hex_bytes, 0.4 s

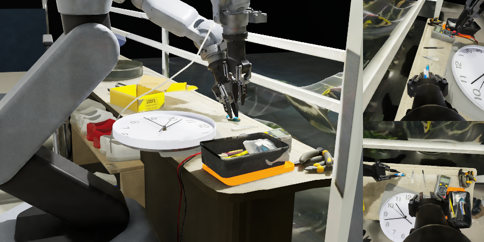R 161 325 1310, 10 99 4, 47 -1 -88, 31. L 172 427 1506, 26 84 -47, -80 -9 -59, 22. Camera 444, 0 28 96, 100 0 0

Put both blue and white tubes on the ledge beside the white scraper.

800800800800800800A837FE8058027F07FF8169C4
